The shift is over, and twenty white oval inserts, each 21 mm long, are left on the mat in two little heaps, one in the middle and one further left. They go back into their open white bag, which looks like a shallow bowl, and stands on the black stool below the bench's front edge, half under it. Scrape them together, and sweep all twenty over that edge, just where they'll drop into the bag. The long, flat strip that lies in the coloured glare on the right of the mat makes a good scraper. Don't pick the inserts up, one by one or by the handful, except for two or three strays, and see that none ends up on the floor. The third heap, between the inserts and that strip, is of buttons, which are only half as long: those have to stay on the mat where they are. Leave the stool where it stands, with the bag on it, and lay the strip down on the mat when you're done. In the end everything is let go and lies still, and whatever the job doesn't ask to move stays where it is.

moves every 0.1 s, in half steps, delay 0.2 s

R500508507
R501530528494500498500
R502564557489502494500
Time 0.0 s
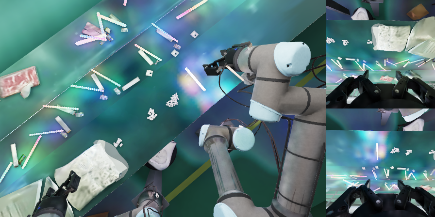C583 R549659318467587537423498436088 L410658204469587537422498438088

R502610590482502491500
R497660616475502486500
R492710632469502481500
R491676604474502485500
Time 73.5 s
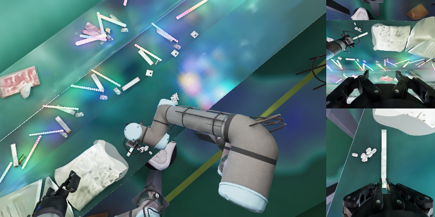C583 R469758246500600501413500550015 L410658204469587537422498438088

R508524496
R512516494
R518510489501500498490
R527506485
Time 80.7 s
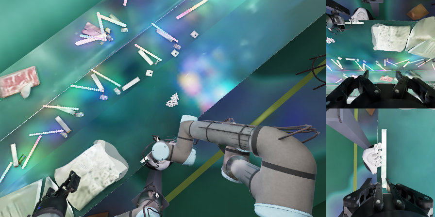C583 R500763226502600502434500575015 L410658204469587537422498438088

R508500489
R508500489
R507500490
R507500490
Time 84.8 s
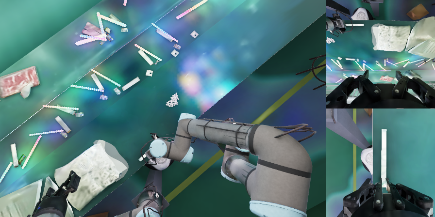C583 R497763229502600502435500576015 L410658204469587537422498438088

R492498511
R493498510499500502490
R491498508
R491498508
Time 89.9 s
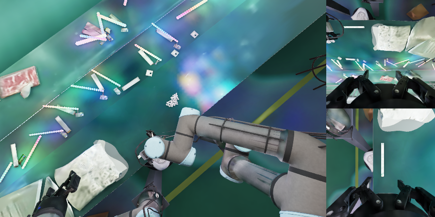C583 R494735232502600501435500576088 L410658204469587537422498438088

hold
hold
hold
hold
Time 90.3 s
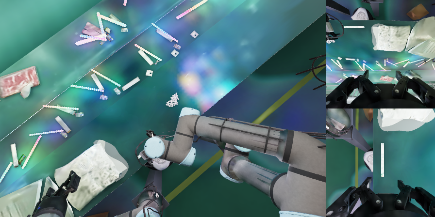C583 R494736232502600501435500576088 L410658204469587537422498438088

hold
hold
hold
hold
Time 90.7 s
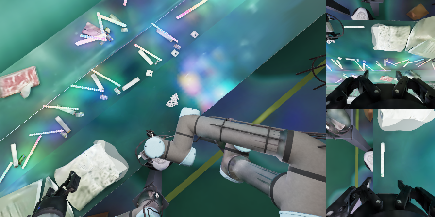C583 R494736232502600501435500576088 L410658204469587537422498438088

done
